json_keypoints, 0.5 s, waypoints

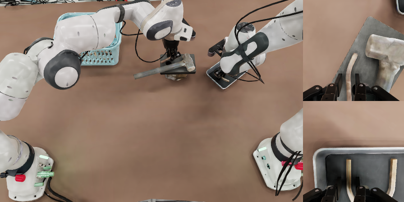R 412 -371 15, 0 1 -100, 59 -81 0, 28. L 480 -108 106, 4 -5 -100, -89 -46 -1, 28. Camera -245 9 1071, 45 -1 -89, -4 -100 -1
{"right": {"points": [411.4, -372.2, 135.3, 397.7, -352.0, 15.3, 426.1, -390.9, 15.2]}, "left": {"points": [475.2, -101.1, 225.8, 458.1, -118.6, 105.9, 501.1, -96.6, 106.3]}}

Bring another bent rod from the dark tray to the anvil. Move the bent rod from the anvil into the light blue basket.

{"right": {"points": [409.2, -373.2, 132.2, 397.0, -353.4, 12.1, 425.7, -392.2, 12.4]}, "left": {"points": [476.4, -102.5, 222.9, 459.7, -119.8, 102.9, 502.1, -97.9, 103.3]}}
